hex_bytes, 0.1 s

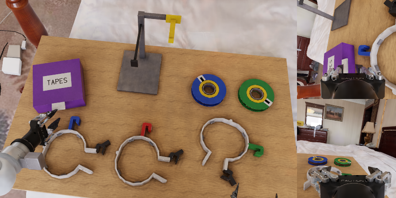R 303 844 139, 32 9 94, 94 -12 -31, 101. L -309 912 387, 27 53 80, 11 81 -58, 35. Camera 1072, 0 90 44, 100 0 0

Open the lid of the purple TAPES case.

8008008008008008000007D17C8880800800800A95
